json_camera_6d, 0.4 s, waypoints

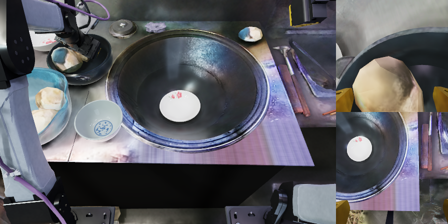R 271 -155 368, 0 10 100, 100 0 0, 93. L -295 -230 747, -14 -7 99, 89 43 16, 76. Camera 544, -1 -57 -82
{"right": {"position": [0.271, -0.155, 0.368], "rotation": [-0.004, -0.995, 0.096, 1.000, -0.004, -0.001], "gripper": 0.093}, "left": {"position": [-0.295, -0.230, 0.747], "rotation": [0.439, -0.899, 0.003, 0.887, 0.433, 0.159], "gripper": 0.076}}

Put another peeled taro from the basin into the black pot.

{"right": {"position": [0.271, -0.155, 0.368], "rotation": [-0.004, -0.995, 0.095, 1.000, -0.004, 0.000], "gripper": 0.093}, "left": {"position": [-0.290, -0.226, 0.710], "rotation": [0.446, -0.895, -0.016, 0.884, 0.437, 0.167], "gripper": 0.076}}
